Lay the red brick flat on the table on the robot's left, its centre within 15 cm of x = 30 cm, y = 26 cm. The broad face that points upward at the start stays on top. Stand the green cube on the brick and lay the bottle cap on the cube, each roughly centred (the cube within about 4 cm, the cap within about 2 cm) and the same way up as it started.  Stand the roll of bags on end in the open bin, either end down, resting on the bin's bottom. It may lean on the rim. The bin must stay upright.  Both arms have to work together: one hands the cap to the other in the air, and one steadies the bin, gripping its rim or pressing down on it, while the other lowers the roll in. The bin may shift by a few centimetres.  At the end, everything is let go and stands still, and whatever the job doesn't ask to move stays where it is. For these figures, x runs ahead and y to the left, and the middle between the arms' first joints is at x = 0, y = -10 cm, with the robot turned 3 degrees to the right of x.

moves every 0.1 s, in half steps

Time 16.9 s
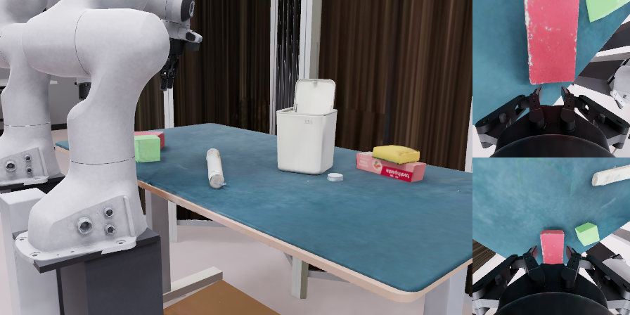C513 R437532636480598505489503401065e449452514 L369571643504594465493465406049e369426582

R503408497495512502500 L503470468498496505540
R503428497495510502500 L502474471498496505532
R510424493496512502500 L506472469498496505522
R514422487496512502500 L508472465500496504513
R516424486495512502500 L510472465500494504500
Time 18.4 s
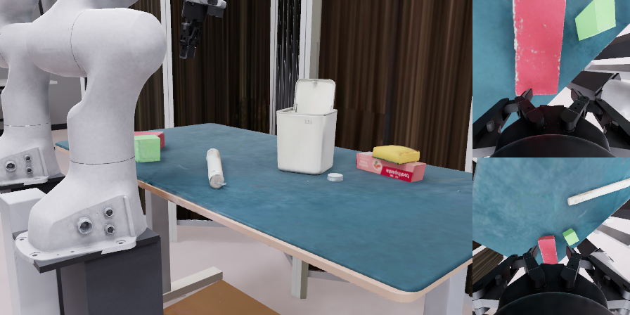C513 R456508622479598505478500402065e453439500 L378564634505595468501468405085e363421569

R558504443500506500500 L516490473507494506500
R561502441502506499500 L518490472507494506500
R562502439501506497500 L518490472507494506500
R569502434501508497500 L521488469509494505500
R556502444501506497500 L514490474506494504500
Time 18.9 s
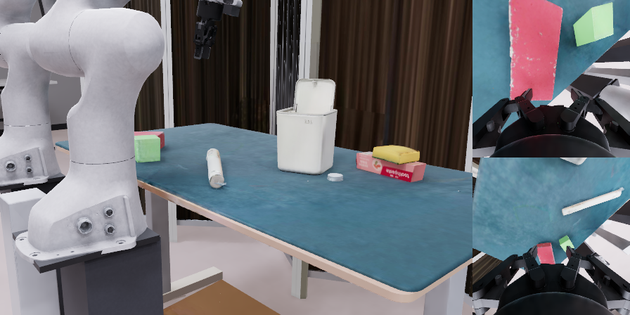C513 R470508612480598505475500403065e454433493 L383563630505596471504471404085e362420565

R558502443502506499500 L516490473508494503500
R560502440502506499500 L518490472509494505500
R569504434502508499500 L522490470509492505500
R554504445502506499500 L516490473507494506500
R558504443502506499500 L516490473507494506500
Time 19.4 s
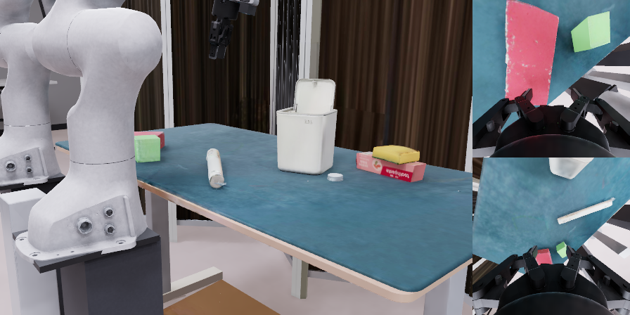C513 R480508603480598506472500404065e455430487 L387562627505596474507473404085e360419562

R559502442500506500500 L516490473509494505500
R568504436500508500500 L522490470509492505500
R553502447500506500500 L517492475508494503500
R554502445500506500500 L517492475508494503500
R557502441501506497500 L517492475508494503500
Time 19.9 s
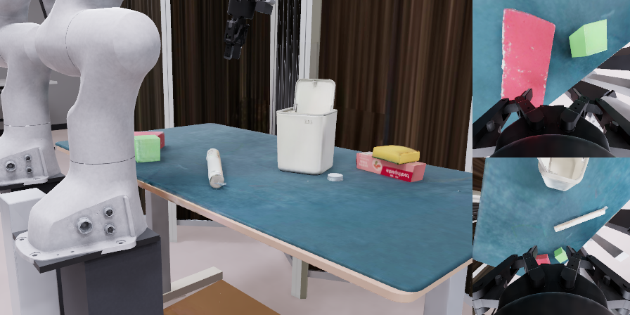C513 R492508594480598507469500405065e455428482 L391562624505597477510476403085e359419558

R565502435499506498500 L520492471509492505500
R550502446 L517492475507494506500
R554504445500506500500 L517492475509494505500
R555504442500506500500 L519492474509494505500
R565504435500506500500 L520492471509492505500
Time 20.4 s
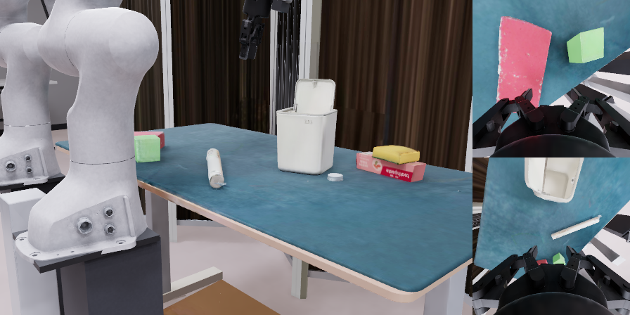C513 R504508585480598507466500406065e456426478 L396561621504598479514479403085e358419556

R550502446 L515492476508494503500
R552502446500506500500 L515492476508494503500
R553502443500506500500 L517494475508494503500
R561502437500506500500 L520494471509492505500
R549502447 L515494476508494503500
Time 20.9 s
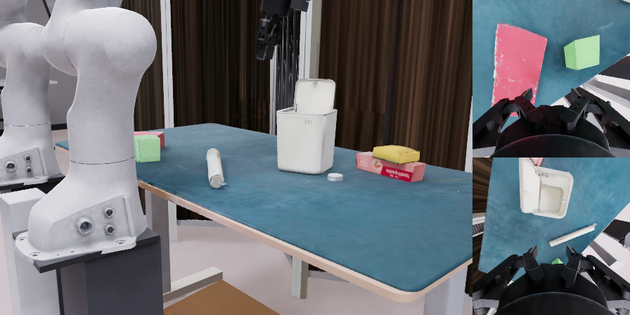C513 R516508576481598508464501407065e457426475 L400561617504598482517481403085e357418553

R551502444499506503500 L517494475508494503500
R553502443499506503500 L517494475508492503500
R561502435498506501500 L523494472508492503500
R546502446 L516494477508494503500
R549502443497506503500 L518496477508494503500
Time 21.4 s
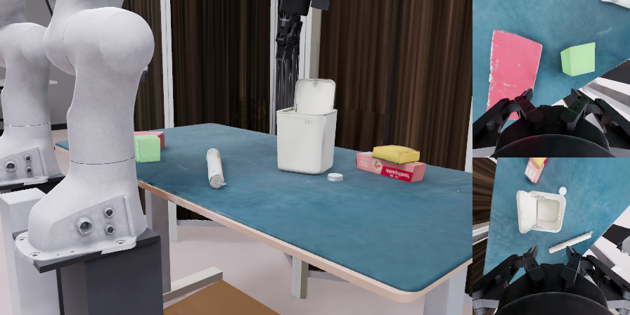C513 R527509568482598510461502408065e459425473 L404560614503599484519484403085e357418551

R550502440497506503500 L519496474508492503500
R558500434497506503500 L523496472510492502500
R546500446 L517496475508492503500
R550500446497504503500 L517496475508492503500
R553498447497504503500 L517496475507492501500
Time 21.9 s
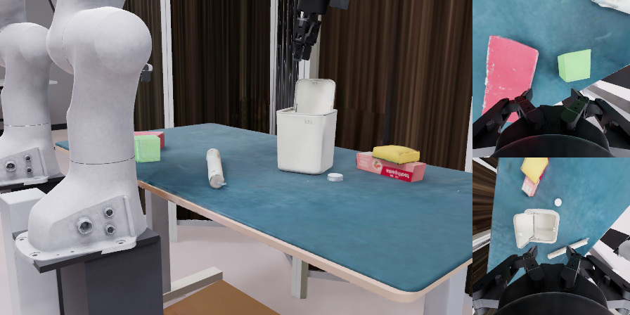C513 R538509557483598511458502409065e461425471 L409560611503599487523487404085e357418550

R563498441497504503500 L521496473510492502500
R552498455497504503500 L516496477507494501500
R558502454497504503500 L519496474507492501500
R563508454496504506500 L519496474507492501500
R568512452496506506500 L523498472509490500500
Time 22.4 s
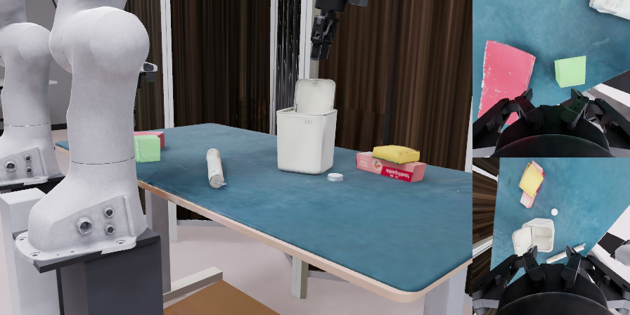C513 R548508547484598511456503410065e463426470 L413561608502600490526490404085e357418548

R569534453496506506500 L527498468510490502500
R566556457498508505500 L532498464510490502500
R549554473498506505500 L524498470507492501500
R536572488499506503500 L521498473507492501500
R527584501 L516500477507492501500
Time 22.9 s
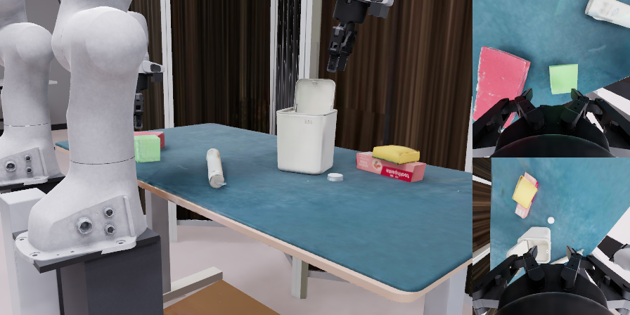C513 R556516540482598511452501412065e469428470 L419561603501600494529494404085e358418547

R518596505500506500500 L516502477507490501500
R510606502498506501500 L516504477507492501500
R507610501498508501500 L514506478507492501500
R505610502500508500500 L513508481505494502500
R503582503500506500500 L507508486505494502500
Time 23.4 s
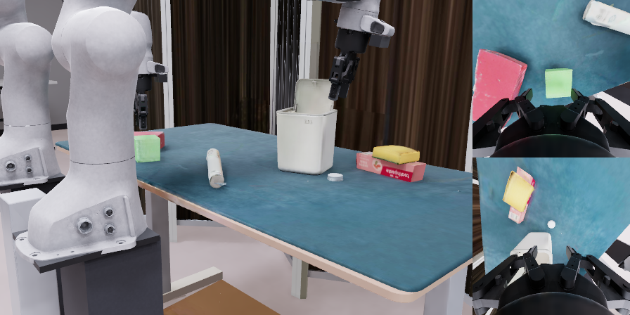C513 R558534540482598511450500414065e473432473 L422561600501600497532496405085e359418546

R503582503500506500500 L507510486505494502500
R502586504500506500500 L509512485505494502500
R502596505500506500500 L510514484505494502500
R502580504 L508512488503496503500
R502586505500506500500 L506512489
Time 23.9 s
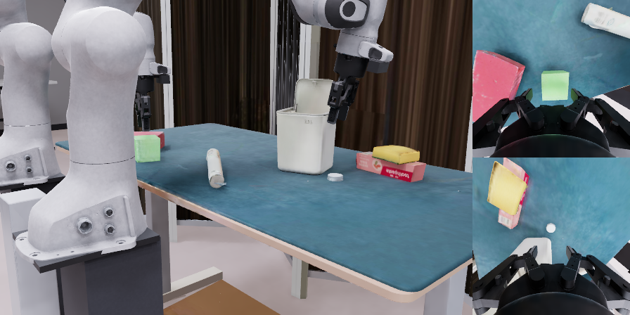C513 R558548539482598511447500415065e477435476 L424562598501600498534498406085e360418546

R503590507502506499500 L503512492
R503594507502506499500 L503512492
R501582506 L504512494
R501576506 L504512494503496503500
R502564505 L504510494
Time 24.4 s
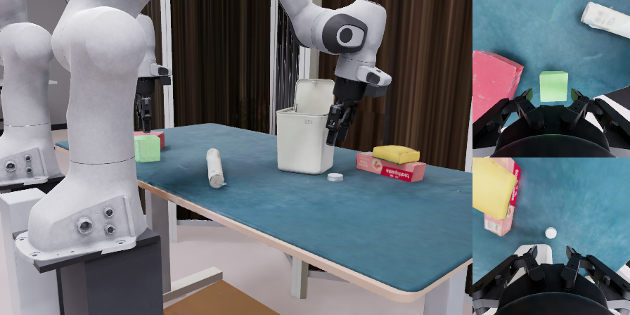C513 R558561539482598511445500416065e481439479 L425563598501600498534498406085e362418547

R502556505502504499500 L502510495
R502550505 L501510497
R502544505 L501508497
R501540506 L499508498
R501530506 L499508498
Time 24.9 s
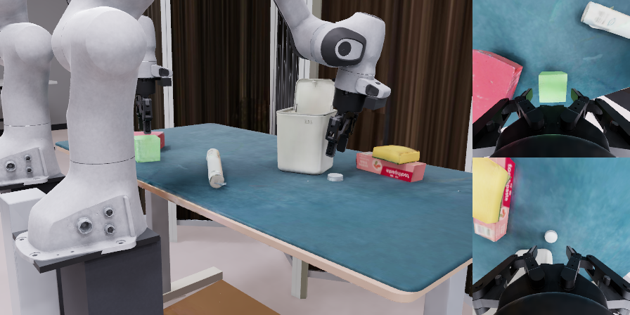C513 R558568539483598512444500417065e483441480 L425563597501600499535498406085e362418547

R501530506 L501508497
R501528506 L501510497
R502532505 L501510497
R502532505 L499508498
R502528505 L498504501
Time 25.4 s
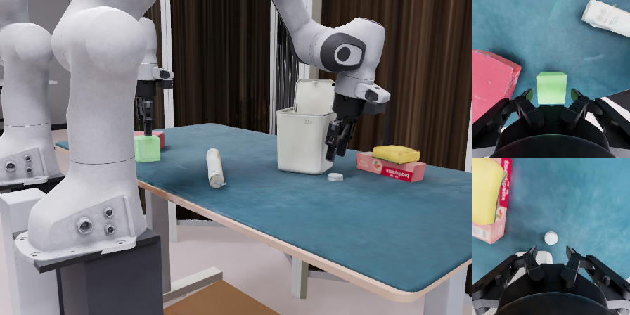C513 R558570539483598512444500417065e484443481 L426565597500600500536500407085e364418548

R501522506
R501516506
R501514506
R502514505
R502514505
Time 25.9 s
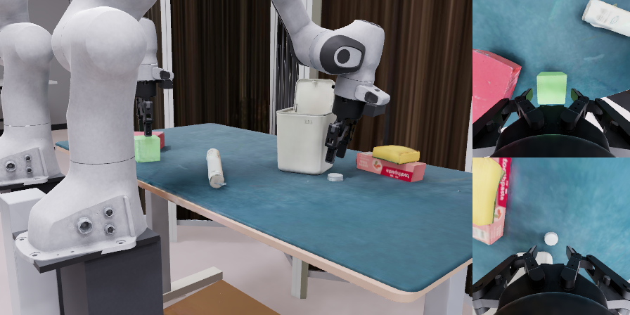C513 R558572540483598512444500417065e485443481 L426565597500600500536500407085e364418549

R502512504
R502510504
R503506501
hold
hold
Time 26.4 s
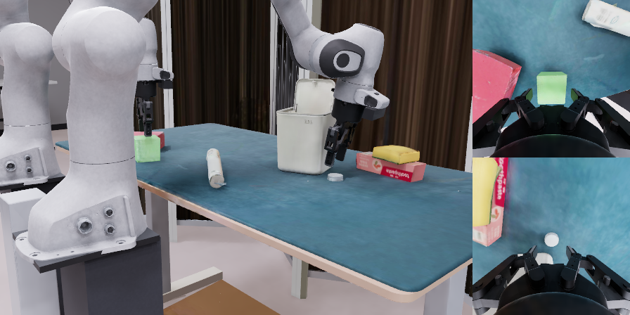C513 R558573540483598512444501417065e486444481 L426565597500600500536500407085e364418549

R503496501
R501496502
R501496502
R501496502
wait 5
R499516498 L499508498
R499534498 L499518498500504500500
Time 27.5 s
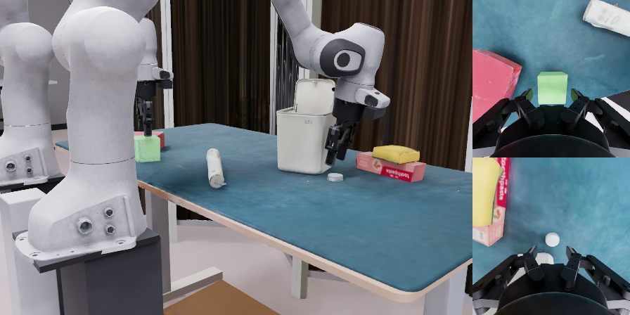C513 R558573540483598513444501417065e486444481 L426565597500600500536500407085e364418549

R501546497 L498524496
R504554498 L498530496
R504548500 L498524496
R505540502 L499518498
R508528503 L500512500
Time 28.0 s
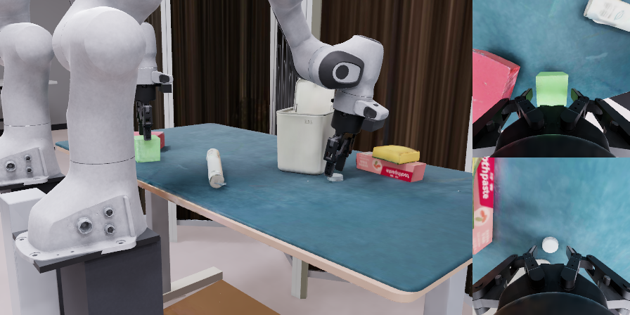C513 R557580539482598512444500417065e488447483 L425568596500600500535500406085e366419551

R509518505 L502508499
R509512505 L502506499
R507508506 L502506499
R507506506 L500510500
R506506504 L500514500
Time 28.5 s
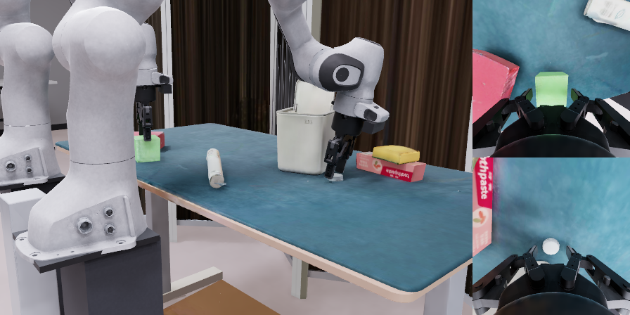C513 R558581539483598512444500417065e489448483 L425568596500600500534500406085e367419551

R506508504 L500520500
R503506503 L500522500
R501504502 L500524500
L500522500
L500522500
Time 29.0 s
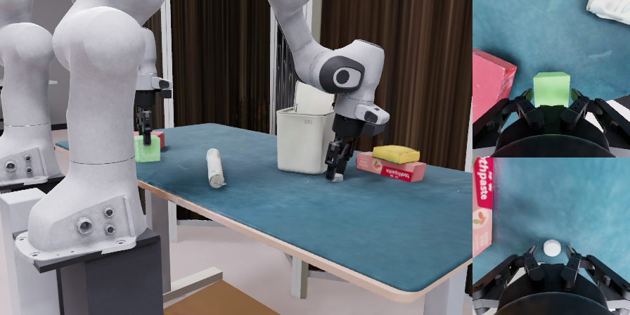C513 R558583540483598513444501417065e489449483 L425572596500600500534500406085e371419555

L500520500
L502516499
L503512501
L503508501
L504504500
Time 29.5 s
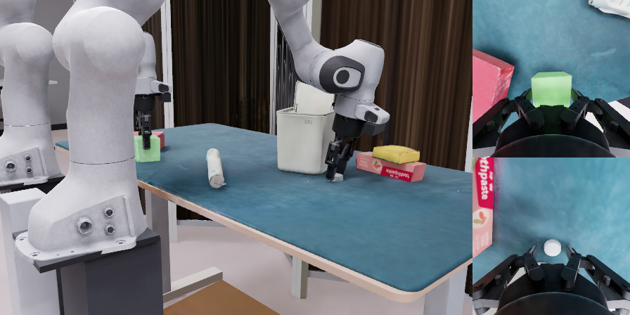C513 R558582540483598513444501417065e489449483 L425575596500600500533500406085e373420557

L505502502
L505502502
L505500502
L503500503
L503500501
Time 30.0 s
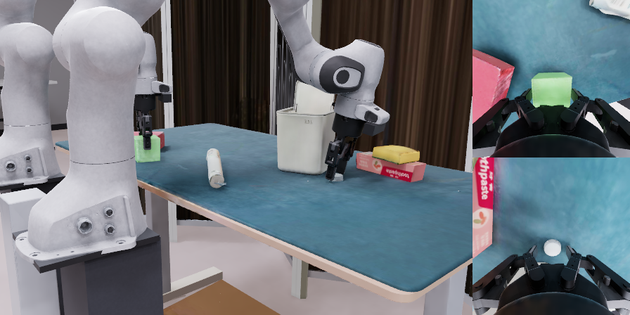C513 R558582540483598513444501417065e489449483 L425575596500600500534500406085e374420558

hold
hold
hold
hold
R499498498498502501460 L499500498500500500460
R499498498498502501460 L500500500500500500460
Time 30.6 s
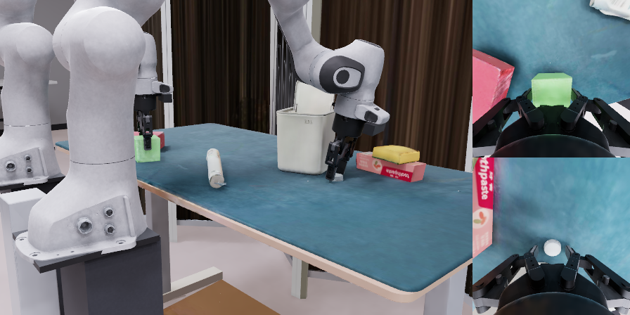C513 R558582540483598513444501417057e489449483 L425575596500600500534500406077e374420558

R499498498498502501460 L500500500500500500460
R499498498498502501460 L500500500500500500460
R499498498498502501460 L500500500500500500460
R497500499498500501463 L497500499500500500460
R497500499498500501463 L497500499500500500460
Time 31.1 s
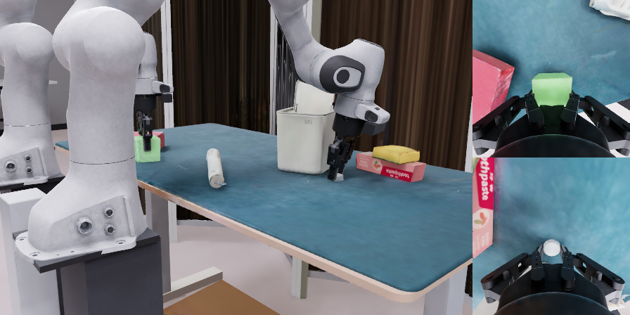C513 R559582540483598513444501417037e489449483 L425575596500600500534500406059e374420558

R497500499498500501463 L497500499500500500460
hold
hold
hold
hold
